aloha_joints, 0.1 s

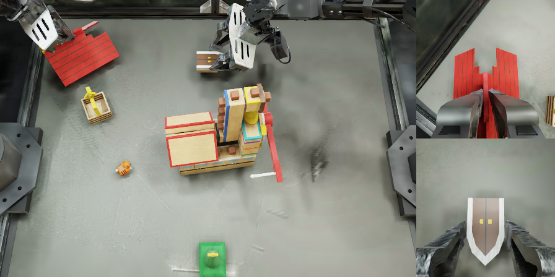R joints -35 25 7 28 36 125, 255 3 59, -1 51 -86, 100 2 0, 44. L joints 74 -16 49 -33 36 66, 289 324 102, 31 -41 -86, -82 -57 -2, 5. Camera -267 12 839, 38 0 -92, 1 -100 0
[1.294, -0.278, 0.853, -0.575, 0.626, 1.156, 0.10, -0.617, 0.435, 0.122, 0.483, 0.629, 2.174, 0.80]

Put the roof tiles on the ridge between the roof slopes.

[1.289, -0.308, 0.814, -0.533, 0.669, 1.107, 0.00, -0.616, 0.393, 0.107, 0.447, 0.646, 2.184, 0.00]
